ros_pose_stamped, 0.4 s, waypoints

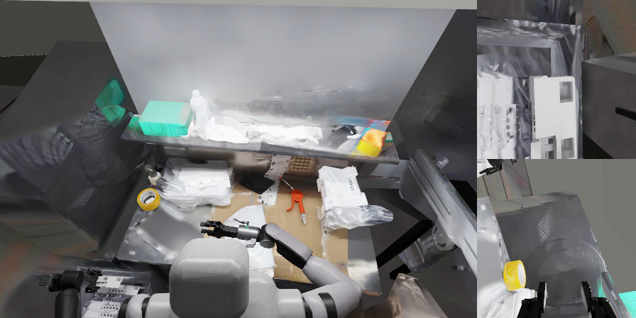R 331 108 576, 18 98 2, 18 -5 98, 40. L 197 606 342, 23 8 -97, 97 -7 23, 42. Camera -97 -54 1542, 63 2 -78, -1 -100 -3
right_pose: {position: {x: 0.3311, y: 0.1085, z: 0.5756}, orientation: {x: -0.128, y: -0.689, z: -0.714, w: 0.005}}
right_gripper: {position: 0.0398}
left_pose: {position: {x: 0.1966, y: 0.6057, z: 0.3416}, orientation: {x: 0.721, y: 0.682, z: 0.114, w: 0.050}}
left_gripper: {position: 0.0421}

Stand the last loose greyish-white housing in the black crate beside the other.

right_pose: {position: {x: 0.3311, y: 0.1085, z: 0.5756}, orientation: {x: -0.129, y: -0.689, z: -0.713, w: 0.005}}
right_gripper: {position: 0.0396}
left_pose: {position: {x: 0.2134, y: 0.6036, z: 0.2249}, orientation: {x: 0.724, y: 0.683, z: 0.094, w: 0.023}}
left_gripper: {position: 0.0000}
